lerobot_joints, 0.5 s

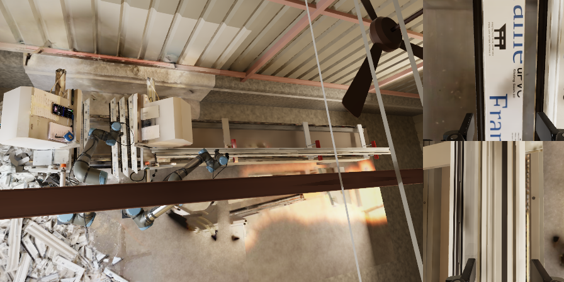R joints -145 -140 -43 -67 102 39, 446 -1032 319, 34 -17 -92, -94 1 -35, 59. L joints -108 -134 -72 -66 91 -21, 663 -109 145, 0 0 -100, 4 -100 0, 67. Camera -2 -2 2652, 22 -39 -90, -9 -92 38
{"right_j1.pos": -145.3, "right_j2.pos": -139.6, "right_j3.pos": -43.5, "right_j4.pos": -67.5, "right_j5.pos": 102.3, "right_j6.pos": 38.5, "right_grip.pos": 68, "left_j1.pos": -108.5, "left_j2.pos": -133.9, "left_j3.pos": -71.8, "left_j4.pos": -66.0, "left_j5.pos": 90.6, "left_j6.pos": -20.8, "left_grip.pos": 77}

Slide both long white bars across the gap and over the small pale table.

{"right_j1.pos": -145.3, "right_j2.pos": -139.7, "right_j3.pos": -43.4, "right_j4.pos": -67.2, "right_j5.pos": 102.3, "right_j6.pos": 38.5, "right_grip.pos": 69, "left_j1.pos": -108.8, "left_j2.pos": -132.1, "left_j3.pos": -72.0, "left_j4.pos": -67.5, "left_j5.pos": 90.6, "left_j6.pos": -21.0, "left_grip.pos": 76}
